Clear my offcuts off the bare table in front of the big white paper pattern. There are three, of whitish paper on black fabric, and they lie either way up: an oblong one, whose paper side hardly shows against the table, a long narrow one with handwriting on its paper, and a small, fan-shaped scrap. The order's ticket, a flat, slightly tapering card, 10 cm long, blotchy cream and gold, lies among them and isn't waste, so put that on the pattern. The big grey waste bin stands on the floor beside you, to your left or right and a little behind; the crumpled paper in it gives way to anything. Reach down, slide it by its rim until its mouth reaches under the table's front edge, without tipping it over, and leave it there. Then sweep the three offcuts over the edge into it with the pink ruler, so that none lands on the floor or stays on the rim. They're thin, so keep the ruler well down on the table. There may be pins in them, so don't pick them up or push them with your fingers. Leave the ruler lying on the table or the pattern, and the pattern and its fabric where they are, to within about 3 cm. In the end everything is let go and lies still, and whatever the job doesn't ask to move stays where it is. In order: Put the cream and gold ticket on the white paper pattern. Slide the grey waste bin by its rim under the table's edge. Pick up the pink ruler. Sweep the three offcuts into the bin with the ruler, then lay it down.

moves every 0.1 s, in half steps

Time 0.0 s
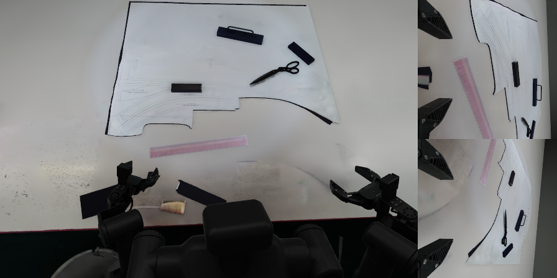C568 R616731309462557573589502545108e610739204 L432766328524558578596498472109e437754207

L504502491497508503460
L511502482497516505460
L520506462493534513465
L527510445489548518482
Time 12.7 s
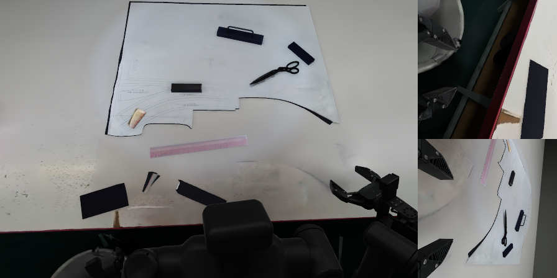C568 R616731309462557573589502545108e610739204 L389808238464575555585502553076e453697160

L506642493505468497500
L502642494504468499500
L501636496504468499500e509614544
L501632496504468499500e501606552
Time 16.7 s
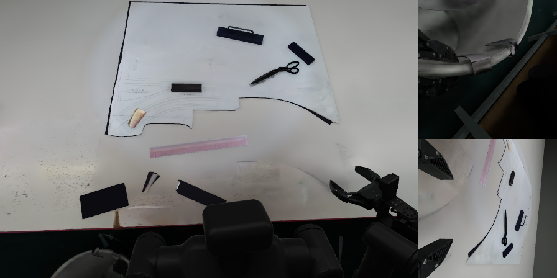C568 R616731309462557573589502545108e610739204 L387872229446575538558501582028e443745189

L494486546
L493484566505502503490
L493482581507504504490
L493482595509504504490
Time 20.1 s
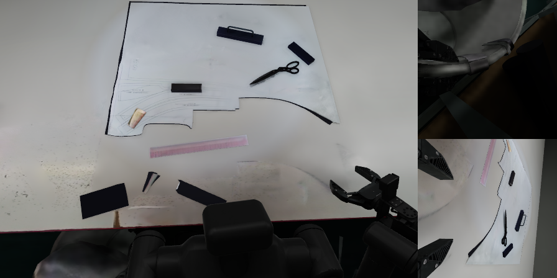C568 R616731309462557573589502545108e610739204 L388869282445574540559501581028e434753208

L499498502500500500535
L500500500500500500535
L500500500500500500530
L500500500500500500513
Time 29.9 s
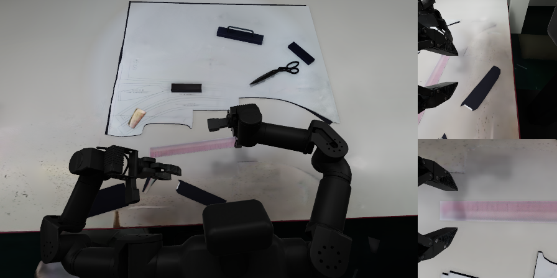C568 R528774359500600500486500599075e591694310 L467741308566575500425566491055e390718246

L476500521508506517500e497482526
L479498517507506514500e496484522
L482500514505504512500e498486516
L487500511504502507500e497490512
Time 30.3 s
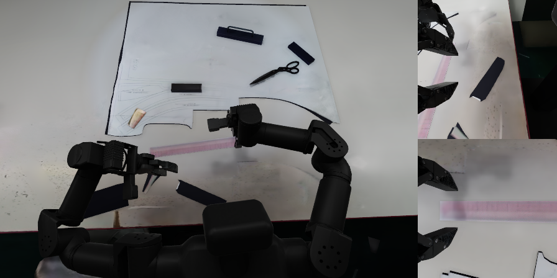C568 R528774359500600500486500599075e591694310 L464741311559581501419559496055e390715250

L490500508503502505500e498494506
L493500502e499498504
hold
hold
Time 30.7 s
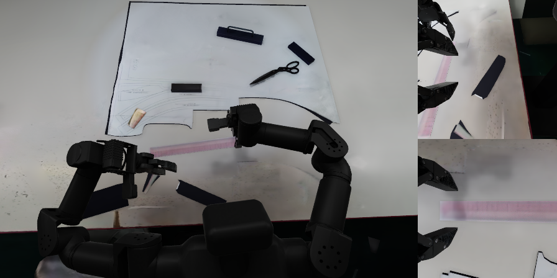C568 R528774359500600500486500599075e591694310 L463741312558582502418558497055e389714251

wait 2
R498510499
R498522501
R498546499
R498562499498502499500
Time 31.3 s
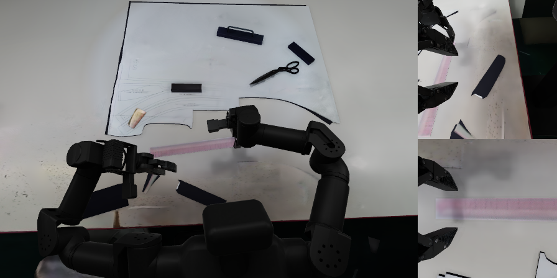C568 R528779360500600501486499599075e590696310 L463741311558582502418558497055e389714251

R499558496
R499544496
R501528496
R501520496
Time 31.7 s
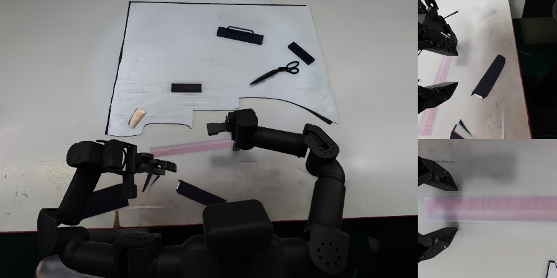C568 R527787360500600500487500599075e588701309 L463741311558582502418558497055e389714251

R499516498
R499514498
R501510496
R501504496
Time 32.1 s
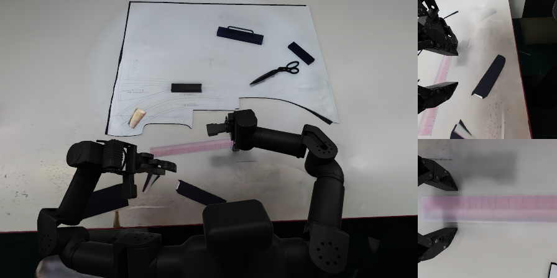C568 R527788360500600500487500599075e588702309 L463741311558582502418558497055e389714251

R501502496
R501498496
R503496497498502499487
R502494499500502500487
R502496499500502500471
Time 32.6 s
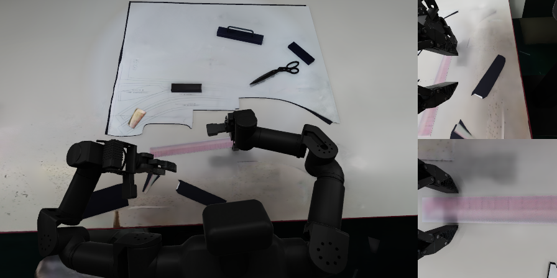C568 R527788360500600500487500599063e588701309 L463741311558582502418558497055e389714251

R501500498500500500477
R502502501500500500484
R504506499500500500492
R504506499500500500492
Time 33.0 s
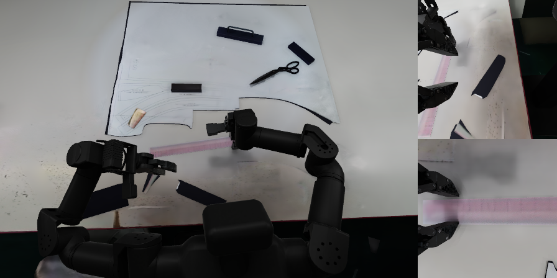C568 R527787360500600500487500599052e588701309 L463741311558582502418558497055e389714251

R504506499500500500492
R504506499
R504506499
R504506499
R504506499
R504506499
R504506499
R504506499
R504506499
R504506499
R504506499
R504506499
R504506499
R504506499
R504500499500502500460
R504494499
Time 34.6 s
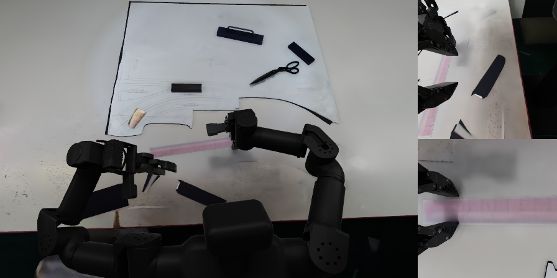C568 R527787360500600500487500599052e588701309 L463741311558582502418558497055e389714250

R504480499501500498490
R502468501502496499490 Le492482498
R498462501508486502490 Le492480498
R496460499514480504490
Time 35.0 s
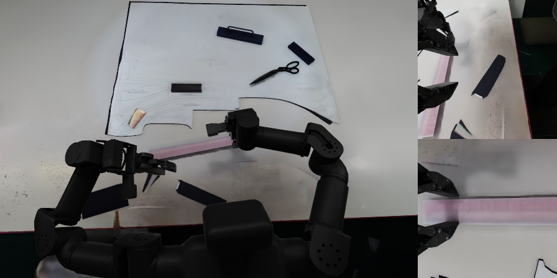C568 R526781359499600504480496598052e592698309 L462741312557582502418557497055e389712250

R492464498521468506490
R488470497527456507490
R489476493528450512490
R487476493529446516490
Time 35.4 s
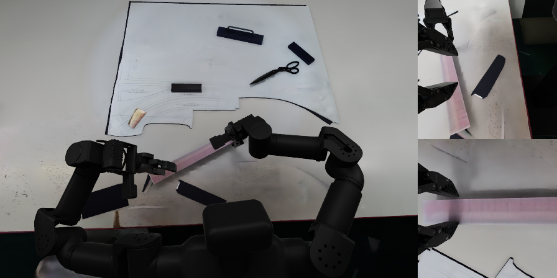C568 R523775360489597520454477586052e602695306 L463741311558582502418558497055e389712250

R491478494530446520490e589508447 L510500501500500500494
R492480492527446524490e581512443 L522498502500500500494
R490482489522446526490 L549494501
R491480494520448528490 L570492502e513514530
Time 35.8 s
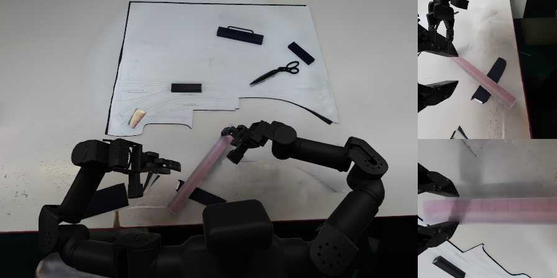C568 R517769357457586529429448548052e618696295 L469741312557582502418557496050e390715253

R494478498517448529490 L591488501e522520543
R494480500515448531490 L601486500
R495480503510452532490e487520509 L602492498502502501500
R495482503506452531490e462526527 L594496498
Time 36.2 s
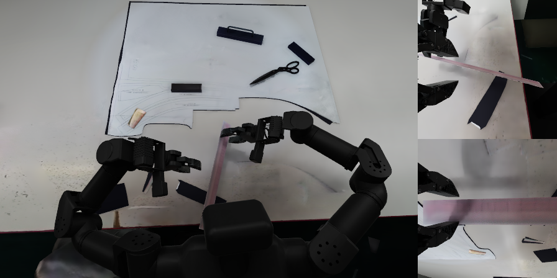C568 R515764355429570514432428512052e619697294 L488739313557582502418557496050e397720263

R491484504503460528490 L579506498
R492488506501470521490 L568516499e528512534
R493492504500480515490 L554524498e520508526
R494494507500490508490 L544528497
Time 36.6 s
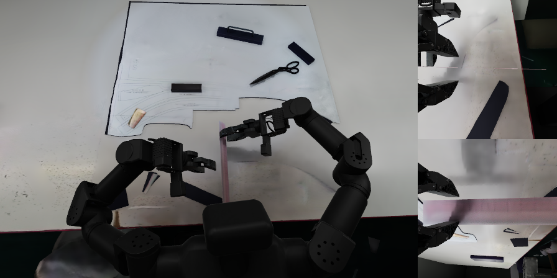C568 R513762355419559499441419499052e609700300 L500743314557582503418557497050e402724269

R497494505 L534522497
R499496504 L524514496
R499496502 L511508497
R499496502 L505504497
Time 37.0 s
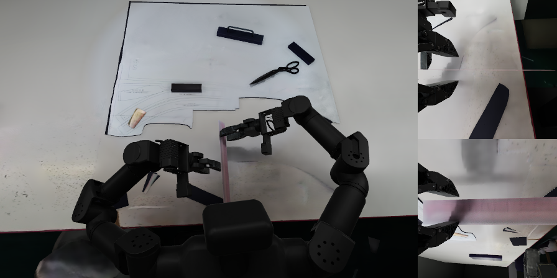C568 R513762355419558497442419498052e608700301 L504746314557582502418557498050e405726271

R499496502
hold
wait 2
L507508498498500499490
L513516499500500500490
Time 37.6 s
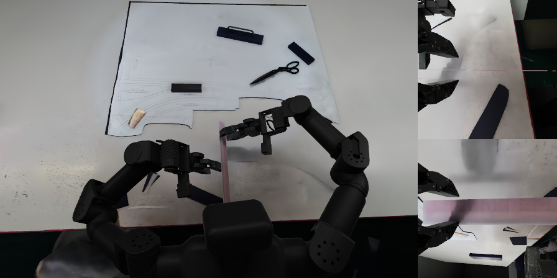C568 R513761356419558497442419498052e608700301 L505747313557582502418557497045e406727271

L523530500500500500492
L529540499
L530544497498500499482
L528540497498500499482
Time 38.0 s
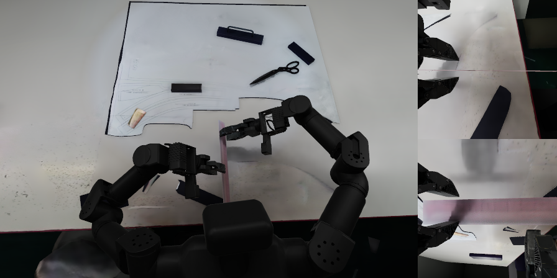C568 R513761356419558497442419498052e608700301 L511754314557582503418557497031e409731271

L524534496498500501487
L521530497
L515520498
L509512498
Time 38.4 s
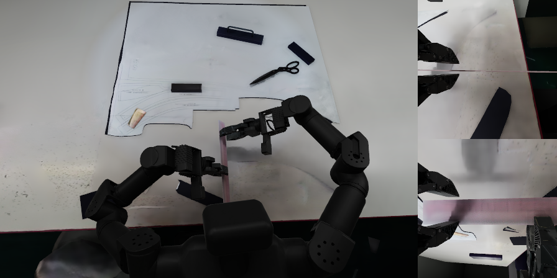C568 R513761356419558497442419498052e608700301 L515760314556583502418556497023e412734271

L504506499501500498478
L501504498500500500478
L498502499500502500487
hold
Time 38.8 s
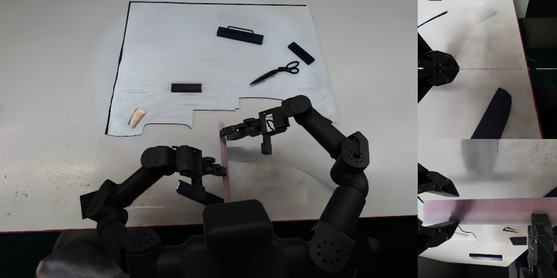C568 R513761356419558497442419498052e608700301 L515760314557582502418557497002e412734271

hold
hold
hold
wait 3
R500500500500500500522
